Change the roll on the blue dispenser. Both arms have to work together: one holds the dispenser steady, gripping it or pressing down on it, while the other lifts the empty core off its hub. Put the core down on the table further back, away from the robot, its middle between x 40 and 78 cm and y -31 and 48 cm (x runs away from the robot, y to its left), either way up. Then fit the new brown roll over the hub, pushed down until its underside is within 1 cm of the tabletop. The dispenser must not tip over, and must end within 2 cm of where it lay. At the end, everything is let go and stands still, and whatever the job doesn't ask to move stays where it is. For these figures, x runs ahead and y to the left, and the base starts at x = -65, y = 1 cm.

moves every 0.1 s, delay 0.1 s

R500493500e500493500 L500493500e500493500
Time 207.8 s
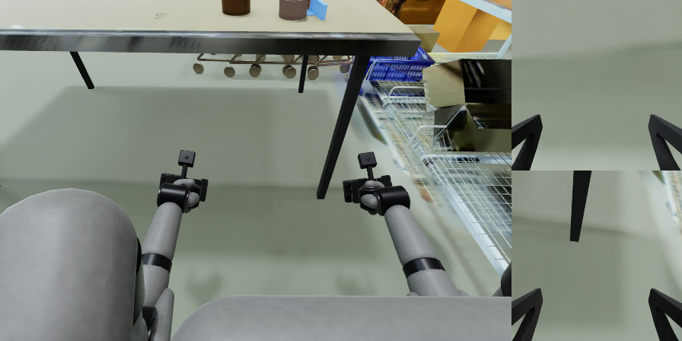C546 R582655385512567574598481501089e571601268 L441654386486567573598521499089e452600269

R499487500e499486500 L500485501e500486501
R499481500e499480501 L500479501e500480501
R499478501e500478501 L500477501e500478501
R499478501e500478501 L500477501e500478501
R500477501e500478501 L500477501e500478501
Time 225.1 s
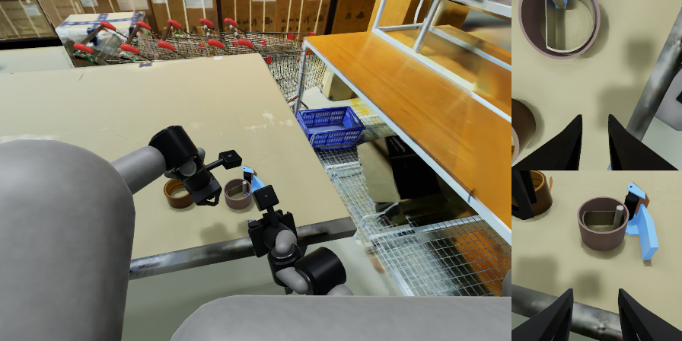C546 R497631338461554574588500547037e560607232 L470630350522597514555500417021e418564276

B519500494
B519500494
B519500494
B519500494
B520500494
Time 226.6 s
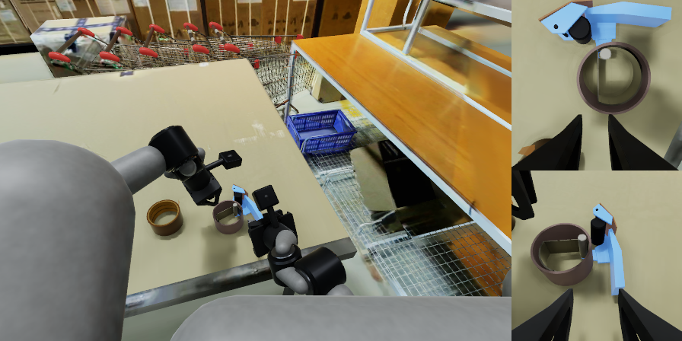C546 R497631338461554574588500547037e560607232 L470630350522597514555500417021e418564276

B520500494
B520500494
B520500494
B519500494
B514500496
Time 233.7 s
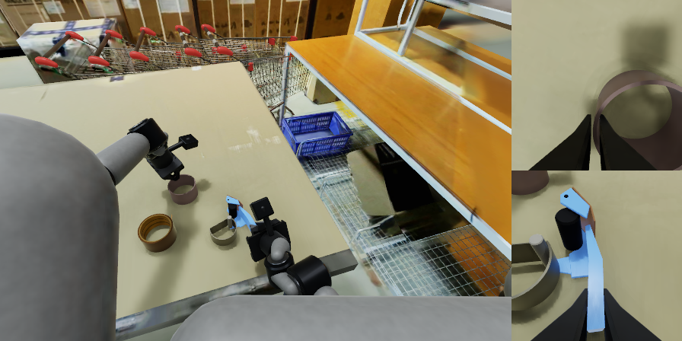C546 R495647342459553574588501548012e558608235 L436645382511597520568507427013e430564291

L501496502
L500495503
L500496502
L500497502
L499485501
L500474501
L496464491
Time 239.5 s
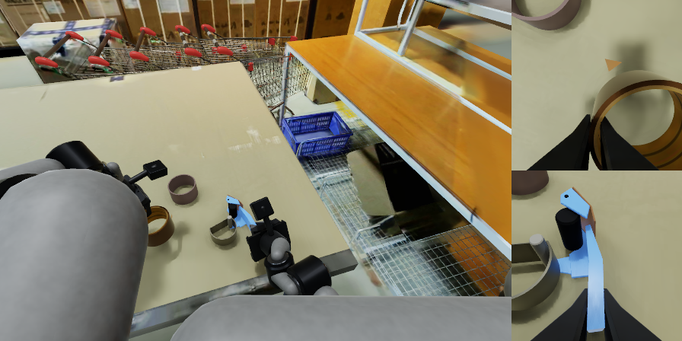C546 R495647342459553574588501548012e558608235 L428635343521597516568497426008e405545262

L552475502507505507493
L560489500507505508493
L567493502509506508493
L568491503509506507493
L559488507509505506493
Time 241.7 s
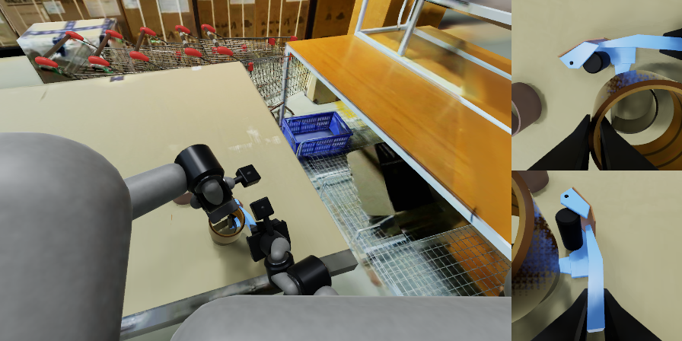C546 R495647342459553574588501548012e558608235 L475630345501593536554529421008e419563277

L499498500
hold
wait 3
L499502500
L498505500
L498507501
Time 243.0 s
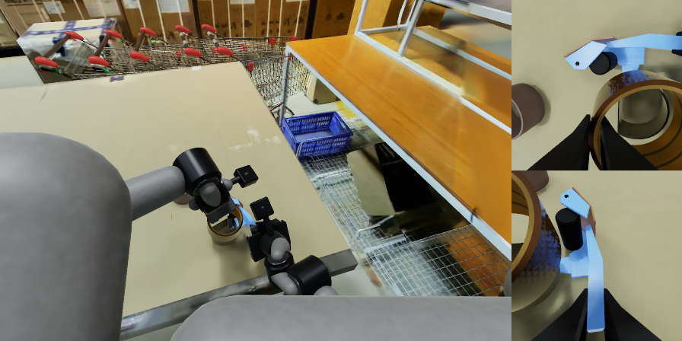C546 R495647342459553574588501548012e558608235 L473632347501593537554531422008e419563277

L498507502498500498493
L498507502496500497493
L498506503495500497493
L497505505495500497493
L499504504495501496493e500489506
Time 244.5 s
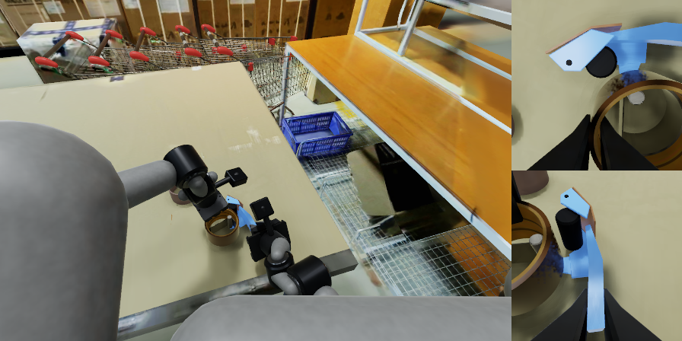C546 R495647342459553574588501548012e558608235 L471642348513597520557509418008e420560280

L500508500
L500507500
L500508499
L500509499
L499507499
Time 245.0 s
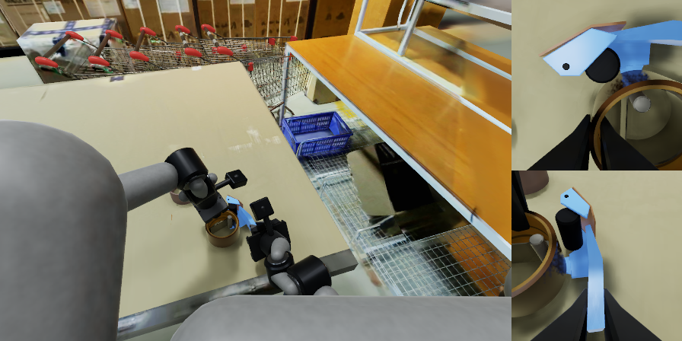C546 R495647342459553574588501548012e558608235 L471644349514597518557507418008e421560281

L499504499
L499504499
L499504499
L499504498
L499504498
L499504498
L499503498
L499503498
R501501500500501500525 L499503498499500500514
R502501500500501500525 L499503498499500500513
R501499500501500500521 L499503498499500500511
R497494500 L503500498
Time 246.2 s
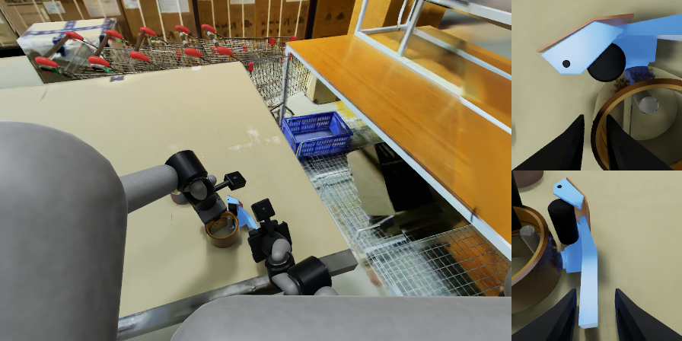C546 R497648342460554574588500547033e558608235 L470646349514597518557507418018e421561281

R498496499 L503498500
R497496500 L502498500
R498497499 L501498500
R502492494 L500489501
R506487489 L500480501
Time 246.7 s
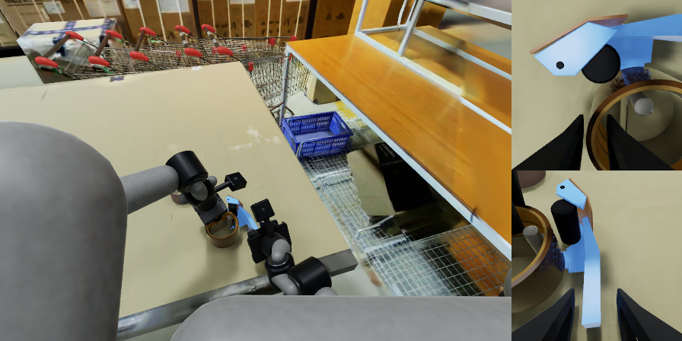C546 R496648342459553574588500548035e559608234 L470646348514597517556506418019e421560281

R510478483 L498466499
R513474479e509494478 L491458500
R511472486e505495483 L482462498
R508475492 L477470494
R506479498 L478481492
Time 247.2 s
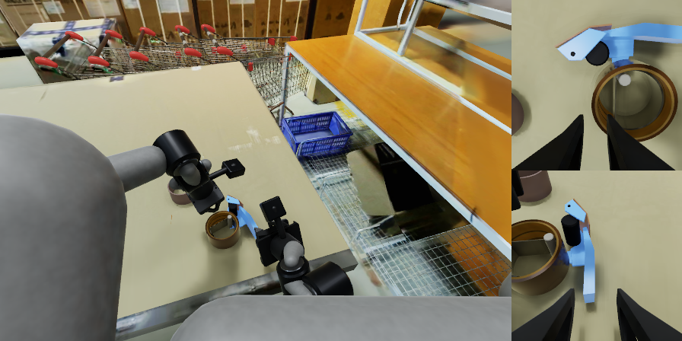C546 R501637335460552575588500547035e562607227 L470633347516597517556506417019e417553279

R504483500 L484487495
R501492500 L492490500
R500496501 L499492502
R499498501 L500494503
R500498501 L500494503
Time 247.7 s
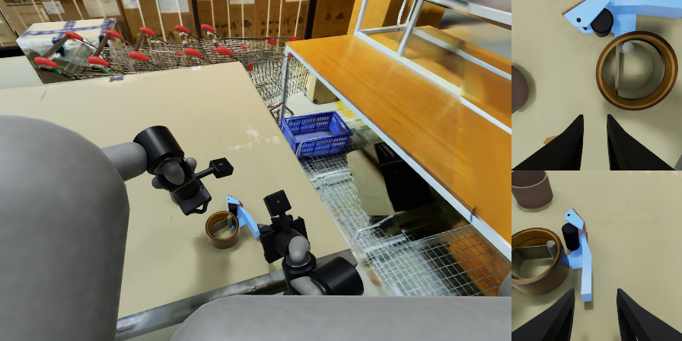C546 R503631335460553575588501547035e564606226 L463629343514598516556506417019e413547276

R500498501 L500494503
R500498501 L500495503
R500497501 L500496503
R500498501 L500498501
hold
hold
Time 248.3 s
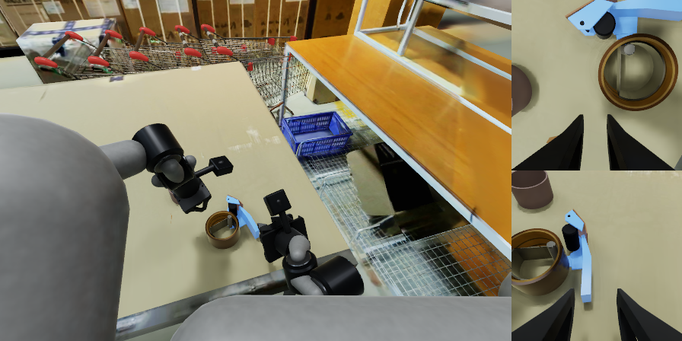C546 R503631335459553575588500548035e564606227 L463628344514597517556506418019e413547276

hold
hold
hold
hold
hold
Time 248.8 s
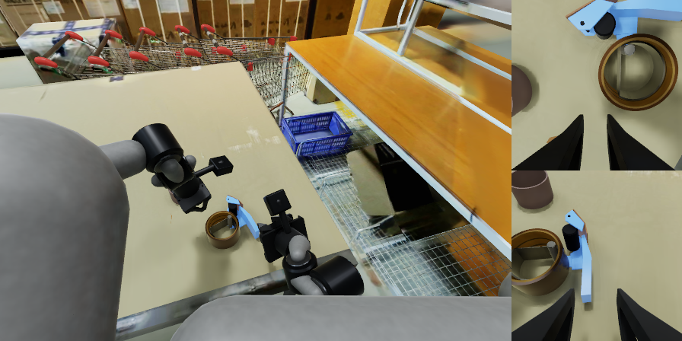C546 R503631335459553575588500548035e564606227 L463628344515597517556506418019e413547276

hold
hold
hold
hold
hold
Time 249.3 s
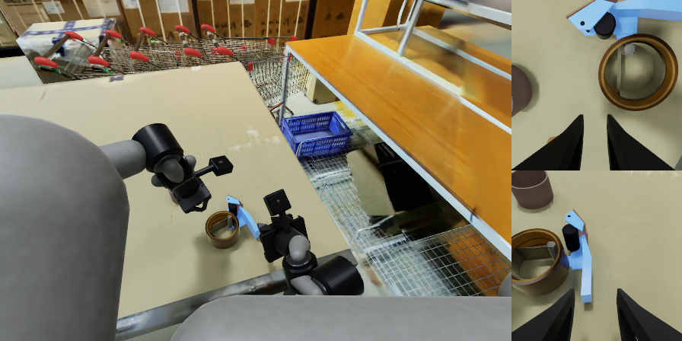C546 R503631335459553575588500548035e564606227 L463628344515597517556506418019e413547276

done
